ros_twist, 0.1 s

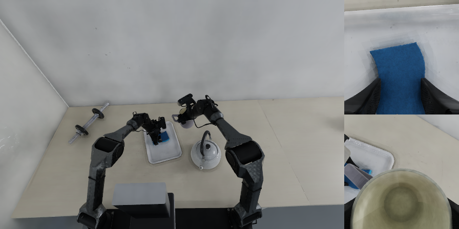R 466 -102 182, 43 29 -86, 57 -82 0, 88. L 432 60 27, 7 -33 -94, -99 -16 -1, 50. Camera -83 -31 887, 62 1 -78, -2 -100 -3

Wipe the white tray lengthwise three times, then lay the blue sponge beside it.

right_twist: {linear: {x: 0.000, y: 0.000, z: 0.000}, angular: {x: 0.00, y: 0.00, z: 0.00}}
right_gripper: {position: 0.046}
left_twist: {linear: {x: 0.114, y: 0.026, z: 0.000}, angular: {x: 0.00, y: 0.00, z: 0.00}}
left_gripper: {position: 0.048}
